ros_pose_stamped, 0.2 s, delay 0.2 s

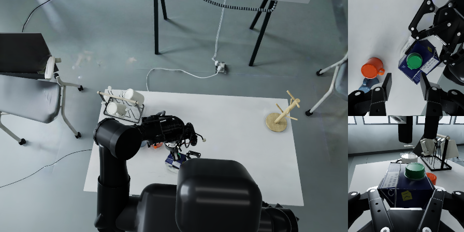R 256 58 139, 36 92 -14, 93 -36 0, 65. L 282 75 212, 0 0 -100, -95 -30 0, 49. Camera -9 49 1222, 42 3 -91, 5 -100 -1
right_pose: {position: {x: 0.2557, y: 0.0577, z: 0.1391}, orientation: {x: -0.622, y: -0.429, z: -0.541, w: 0.369}}
right_gripper: {position: 0.0649}
left_pose: {position: {x: 0.2818, y: 0.0747, z: 0.2123}, orientation: {x: 0.806, y: -0.592, z: 0.003, w: 0.000}}
left_gripper: {position: 0.0492}

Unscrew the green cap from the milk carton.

right_pose: {position: {x: 0.2559, y: 0.0574, z: 0.1393}, orientation: {x: -0.622, y: -0.429, z: -0.541, w: 0.369}}
right_gripper: {position: 0.0602}
left_pose: {position: {x: 0.2712, y: 0.0576, z: 0.1769}, orientation: {x: 0.804, y: -0.595, z: 0.001, w: -0.001}}
left_gripper: {position: 0.0498}
